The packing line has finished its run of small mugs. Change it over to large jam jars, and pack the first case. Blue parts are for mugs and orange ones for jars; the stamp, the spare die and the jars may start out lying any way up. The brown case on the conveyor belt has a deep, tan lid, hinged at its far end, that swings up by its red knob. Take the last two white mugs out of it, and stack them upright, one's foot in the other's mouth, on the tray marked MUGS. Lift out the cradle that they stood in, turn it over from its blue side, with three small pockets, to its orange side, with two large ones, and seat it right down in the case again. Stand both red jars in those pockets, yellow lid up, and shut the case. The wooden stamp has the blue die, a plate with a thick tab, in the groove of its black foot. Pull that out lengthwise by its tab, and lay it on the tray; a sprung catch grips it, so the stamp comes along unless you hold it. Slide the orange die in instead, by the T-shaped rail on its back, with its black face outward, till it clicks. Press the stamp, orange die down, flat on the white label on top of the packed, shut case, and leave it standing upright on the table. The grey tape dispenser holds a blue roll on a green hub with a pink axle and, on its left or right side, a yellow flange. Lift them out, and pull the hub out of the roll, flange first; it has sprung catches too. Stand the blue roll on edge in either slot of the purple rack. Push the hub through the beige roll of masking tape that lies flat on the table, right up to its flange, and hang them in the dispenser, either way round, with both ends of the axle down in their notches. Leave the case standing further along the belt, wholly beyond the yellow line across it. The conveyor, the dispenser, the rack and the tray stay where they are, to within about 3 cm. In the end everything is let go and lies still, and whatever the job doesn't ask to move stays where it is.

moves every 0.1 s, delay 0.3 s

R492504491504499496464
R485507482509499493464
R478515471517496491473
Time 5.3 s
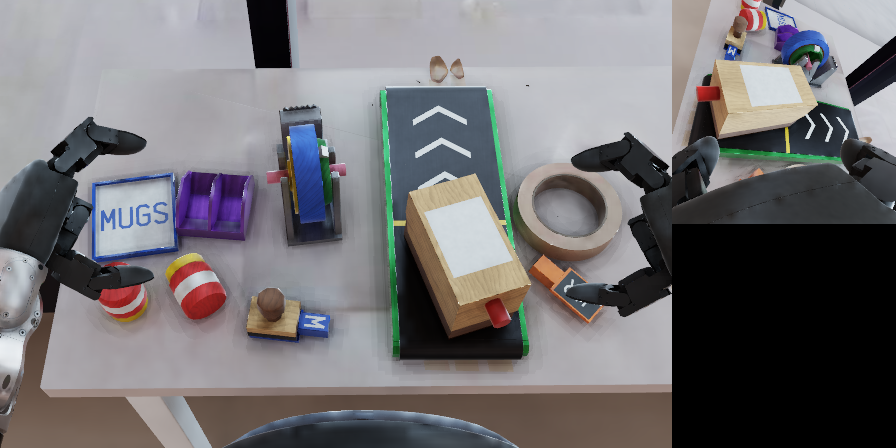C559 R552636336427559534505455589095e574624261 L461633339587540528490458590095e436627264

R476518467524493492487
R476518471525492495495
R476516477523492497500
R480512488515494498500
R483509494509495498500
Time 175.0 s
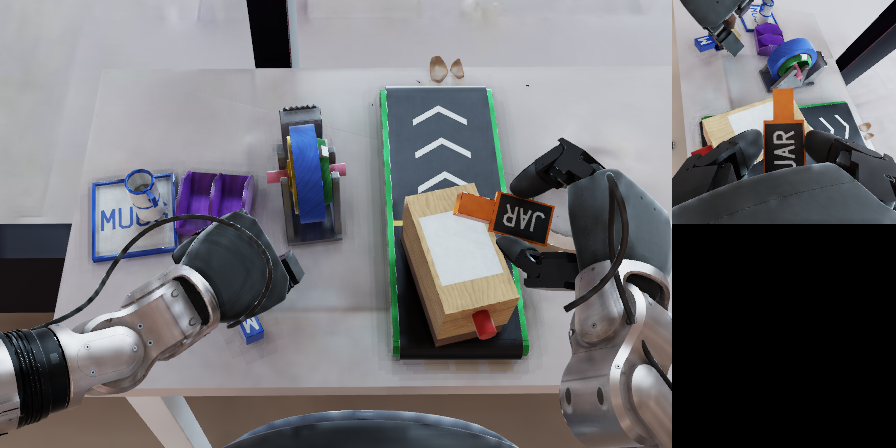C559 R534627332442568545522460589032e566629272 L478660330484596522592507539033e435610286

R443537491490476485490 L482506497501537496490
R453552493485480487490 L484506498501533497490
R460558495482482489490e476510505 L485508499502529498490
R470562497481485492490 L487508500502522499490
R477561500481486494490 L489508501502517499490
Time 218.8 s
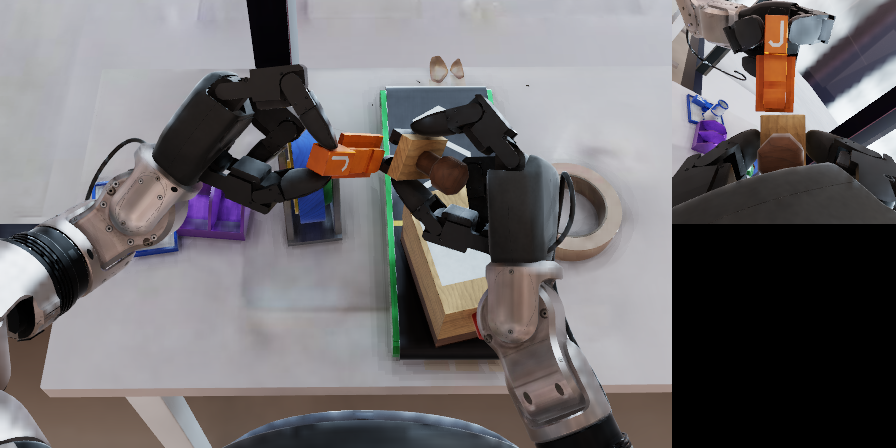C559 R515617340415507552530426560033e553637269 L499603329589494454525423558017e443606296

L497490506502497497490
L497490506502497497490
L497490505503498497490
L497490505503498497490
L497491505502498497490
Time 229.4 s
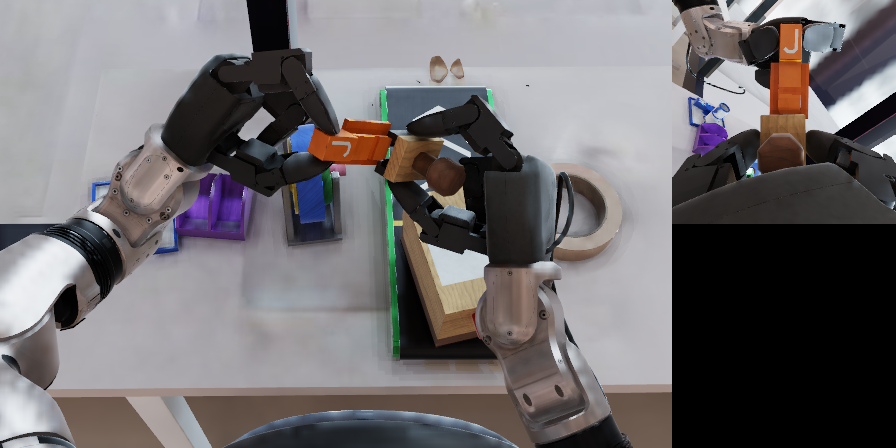C559 R515616339414507550529425560033e553637269 L499601331584489446524419554017e449610299

R503502502 L499497502
R503502502 L499497502
R503502502 L499496502
R503502502 L499496502
R503502502 L499496502
R503502502 L499496502
R503502502 L499496502
R503502502 L499496502
R503502502 L499496502
R503502502 L499496501
R502501501 L499497501
R502501501 L499498501
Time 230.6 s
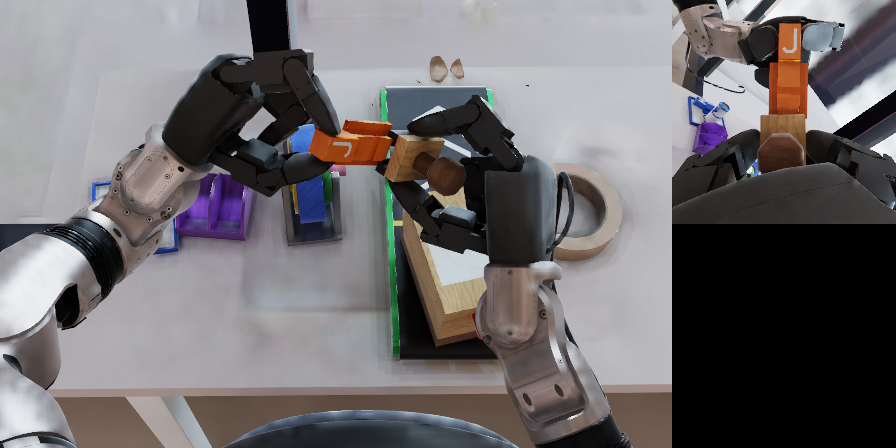C559 R515617339414507551529425560033e553637269 L499602332584490446525419554017e449610299

L499498501
L499498501
L499498501
L499498501
R500498501498498500490 L499497501
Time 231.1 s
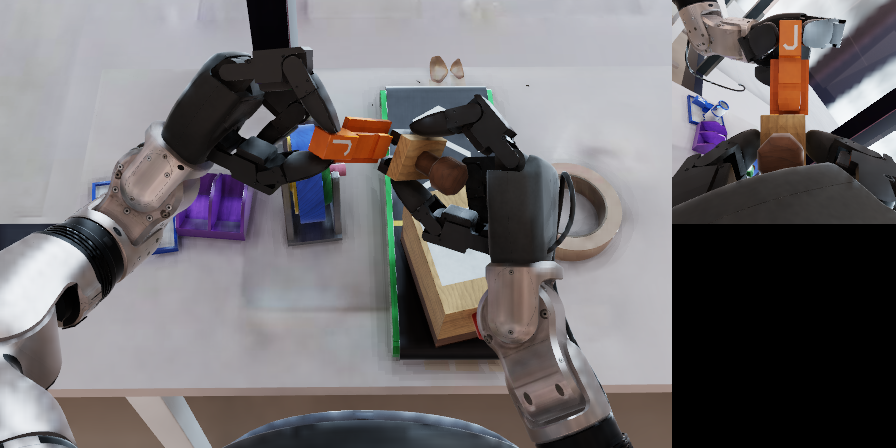C559 R515617340414507551529425560033e553637269 L499601332584490446525419553017e449610299

R499496502496495500490 L499497500
R499496502496496500490 L499498500
R500497501498498501490 L499498500
hold
hold
hold
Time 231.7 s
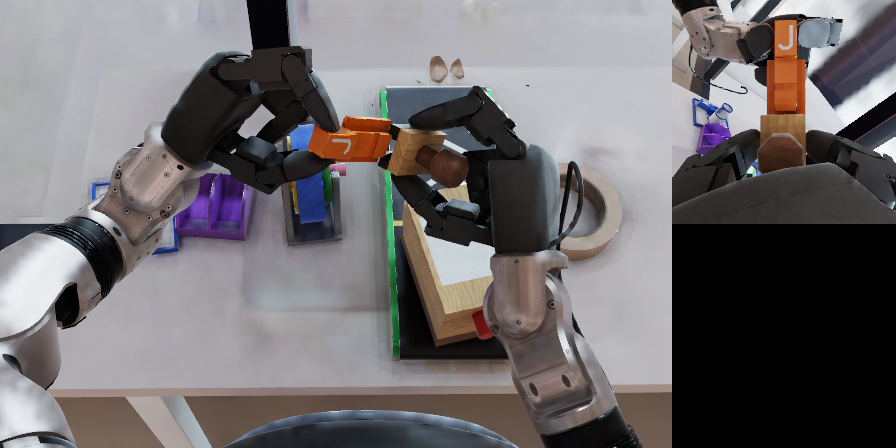C559 R515616340413509548527427563033e554636270 L499601332584490447524419553017e449610299

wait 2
R499499500
R498498500
R497497500
R497498500
R496499499
R496499499
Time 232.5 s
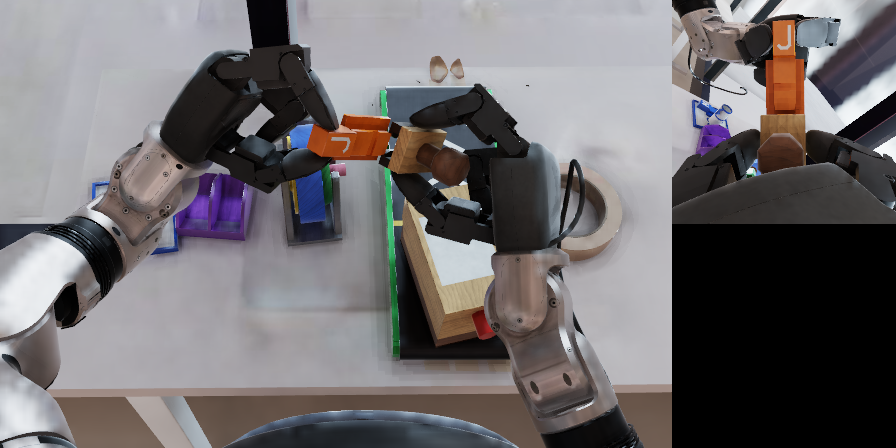C559 R515615340413509548528428563033e554636271 L499601332584489447523419553017e449610299

R494498497
R494497497
R493497496
R493497496
R495498497
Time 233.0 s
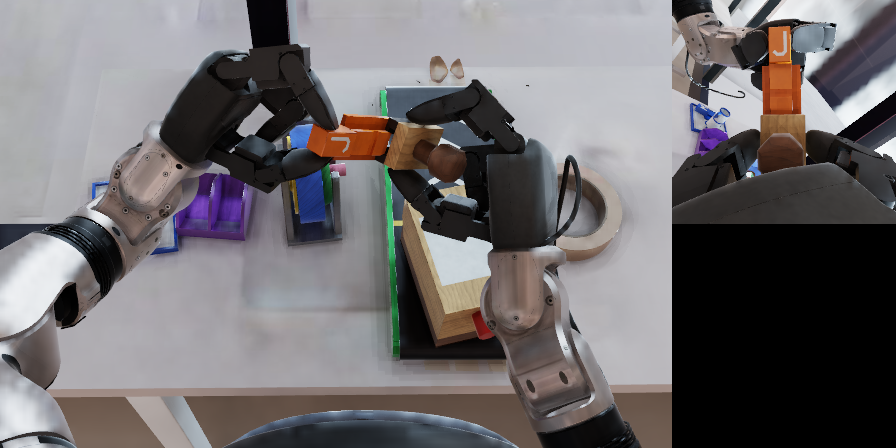C559 R514614340413508548528428564033e553636271 L499601332584489447523419553017e449610299

R497500498
R498501499
R498501499
R498501499
R498501499
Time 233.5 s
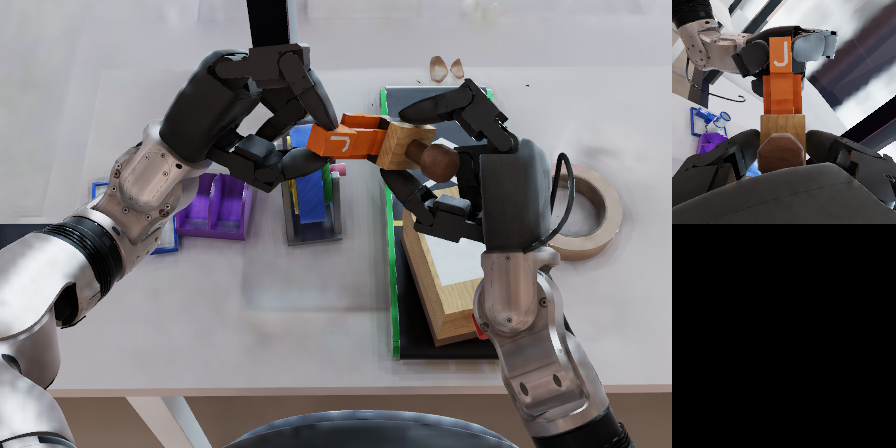C559 R513613339412508548528428564033e552636271 L499601332584489447523419553017e449610299

R498501499
R498501500
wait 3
R496497498
R493494495499499500490
R491491492
R490490492
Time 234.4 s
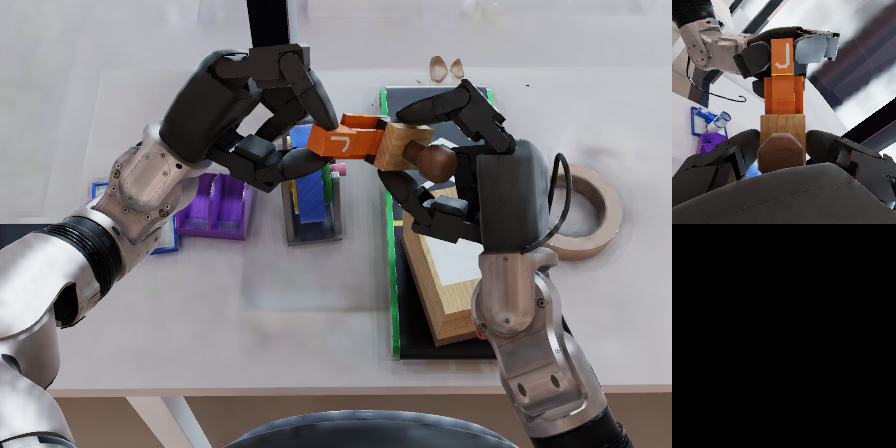C559 R512613339413508548528428564033e552636271 L499601332584489447523419553017e449610299

R491490492
R489489491
R490490492
R491492493
R494495495
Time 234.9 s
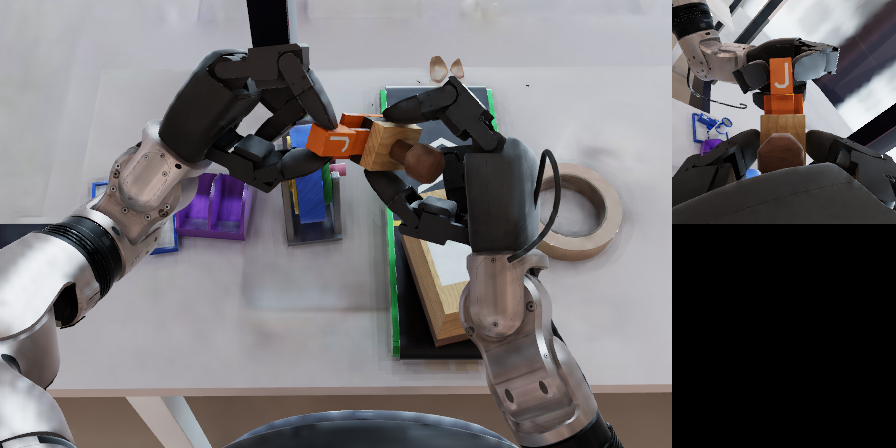C559 R509610337413509548528429565033e551637272 L499601332584489447523418553017e449610299

R496496497
R498497498
R498497498
R498497498
R497497497
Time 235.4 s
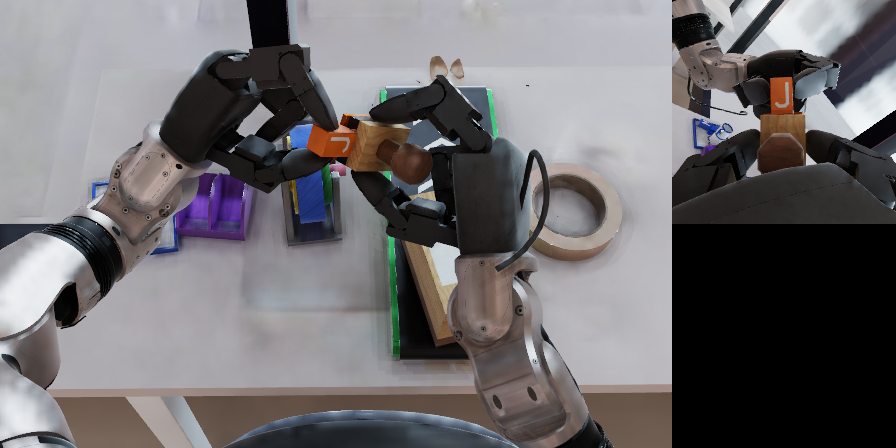C559 R507608335413510548528429565033e549637272 L499601332584489447523418553017e449610299

R497498498
R497498498
R498497498
R498497498
R498497498
R497497497
R497497498
R496496497
R495495496
R494494495
R493492494
R493493494502497501490
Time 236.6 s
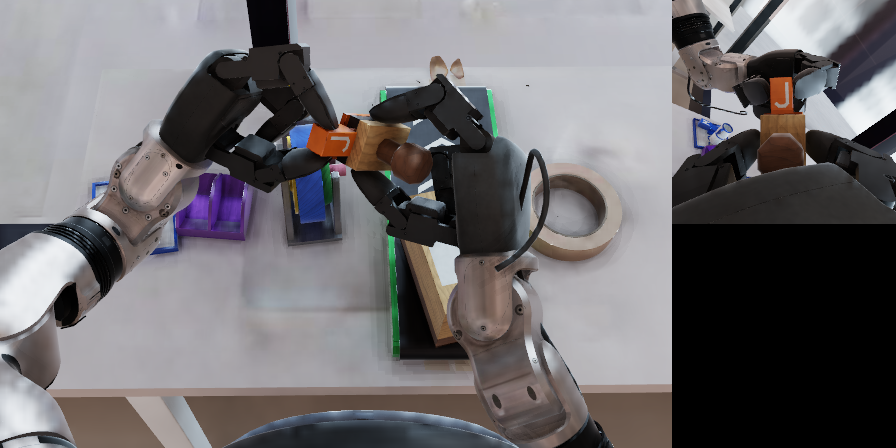C559 R507608336413510548528429565033e549637272 L499601332584489447523419553017e449610299

R494493495502497501490
R494493495503496501490
R494493495503496501490
R494493495503496501490
R494493495503496501490
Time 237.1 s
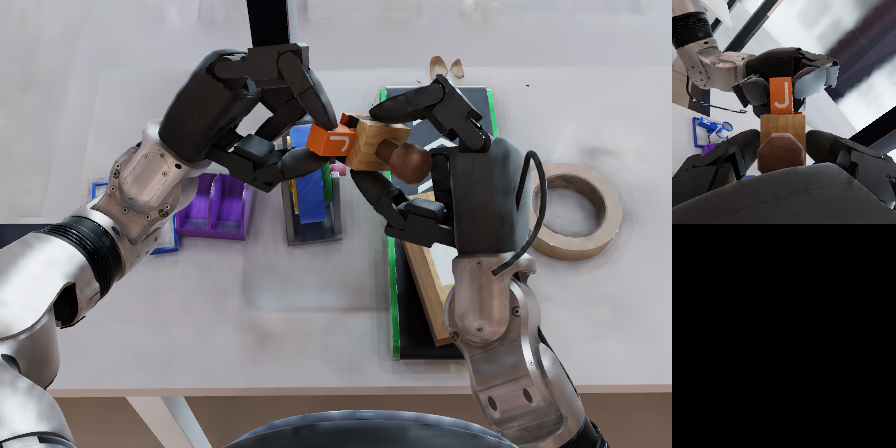C559 R507608335414511550529430565033e549637272 L499600332584489447523418553017e449610299

R494493495503496501490
R494493495503496501490
R494493495503496501490
R494494495503497501490
R495494496502497501490
R495495496502497501490
R495496496502497501490
R496496496502498501490 L501502501
R496496496502498501490 L501502501
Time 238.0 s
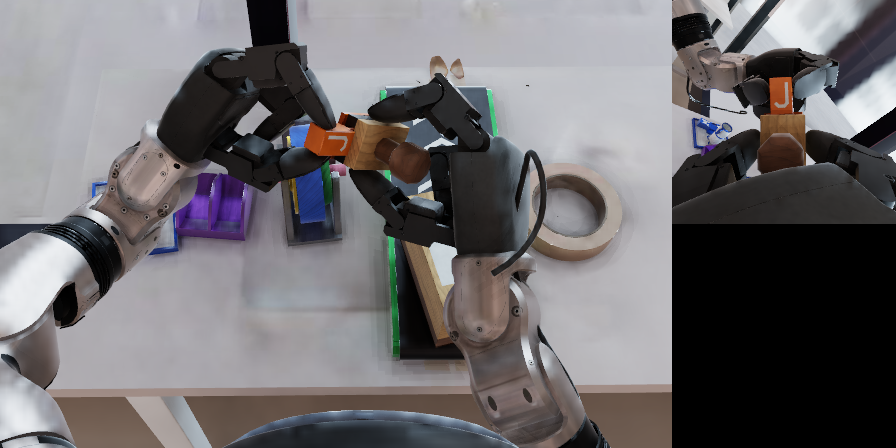C559 R507607335414511549528429565033e549637273 L498600331584489447522418552017e449609299

R496496497502498501490 L501502501
R496496497501497501490 L502502501
R496496497501497501490 L502502501
R496496497 L502502501
R496496497 L502502501
R496496497 L502502501
R496496497 L502502501
R496496497 L502502501
R497497498 L502502501499500500540
R499499498 L502502501499500500540
R501500500 L501501500499500500540
R504503503 L500501499499500500532
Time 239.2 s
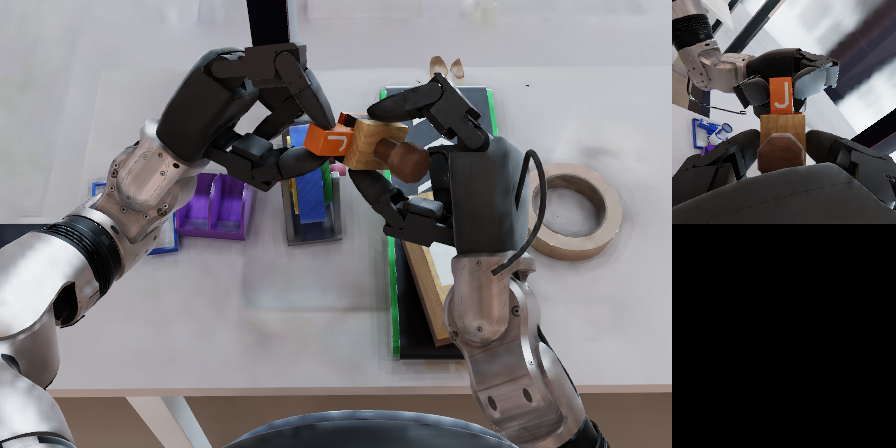C559 R507607335413511549528429565033e549637273 L498600331584489447522417552018e449609299

R505504504 L501501499499500501524
R510510508497504500490 L499498498501500499517
R514514511496505499490 L489499502501500499512
R517517512495505497490 L479498505502500499509
R519524513489503489490 L458504501501498494507
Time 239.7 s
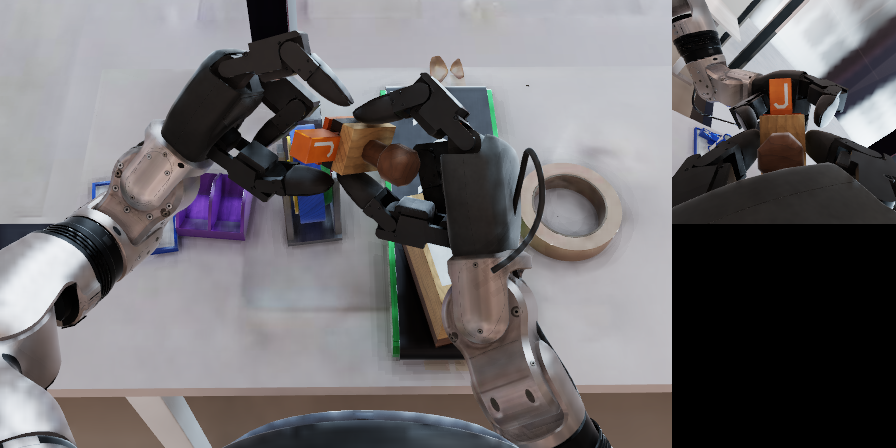C559 R505605333410508543524426563033e550637273 L499601332584489448524420554052e449610299

R519528511484502483490 L445510492501496491506
R523534510479502475490 L439520485496488492505
R525536508476501472490 L441524483492482496505
R528538507474502469490 L450524484487478505505
R528537505474503469490 L460522486484477511505
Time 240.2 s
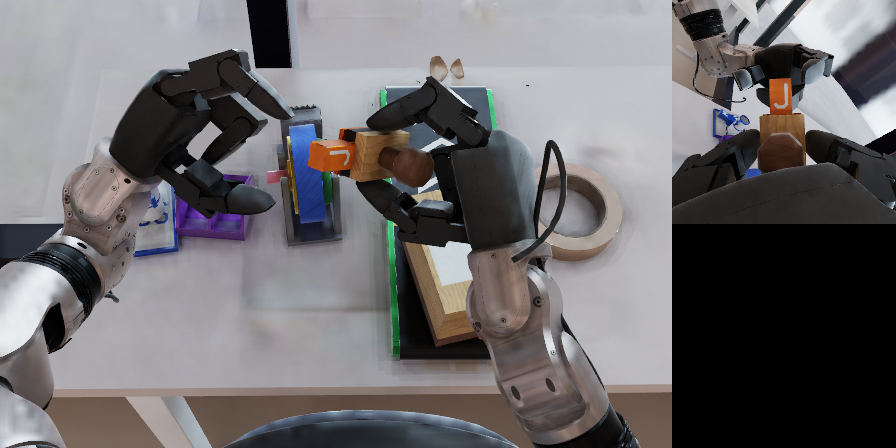C559 R508612335411525539512430571033e554634274 L486607332585486449521421558057e445613295

R529535504474504468490 L472523486482479517505e470474462
R532533504475505468490 L476523488481479519505e476471463
R532531503475506469490 L482519491482479520505
R533530503476507470490 L482513494484478521505
R531525503480507475490 L485515493483478522505
